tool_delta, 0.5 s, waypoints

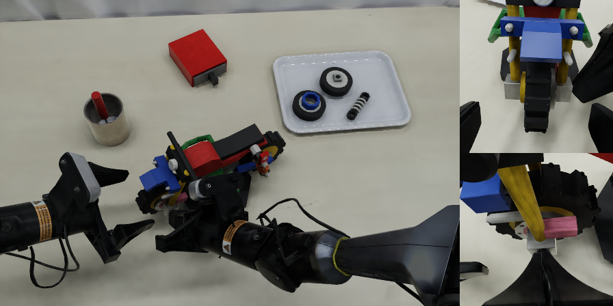R -59 661 235, -68 60 43, 73 52 44, 0. L -130 637 255, 74 52 43, 51 0 -86, 89. Camera 737, 3 88 47, 100 -4 0

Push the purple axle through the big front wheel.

R503501501498499500500 L501504498499500499501
